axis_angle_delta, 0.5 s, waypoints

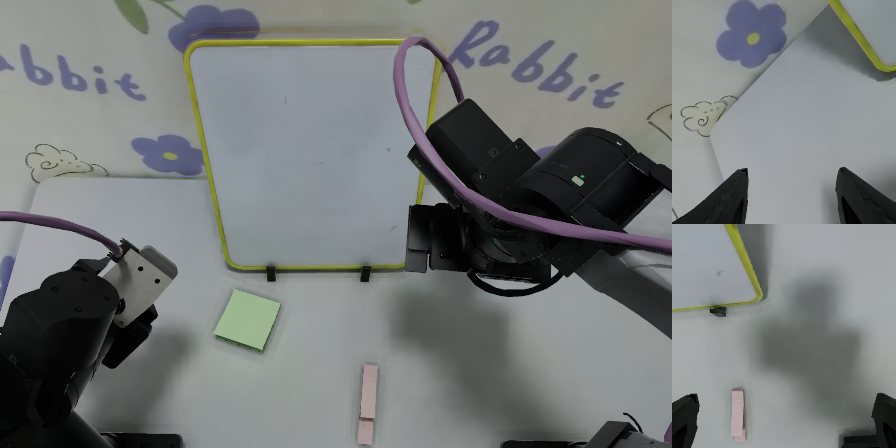R 233 -133 217, 20 0 -98, -8 -100 -1, 90. L 203 262 188, 73 6 -68, -46 -70 -55, 46. Camera 53 7 728, 38 1 -92, 2 -100 0

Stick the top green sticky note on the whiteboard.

right position: -1.3 6.9 -2.7; rotation: 0.18 0.74 -0.65 6.5
left position: -1.6 -2.0 -2.8; rotation: 0.64 -0.55 -0.53 12.2; gripper: 4.0
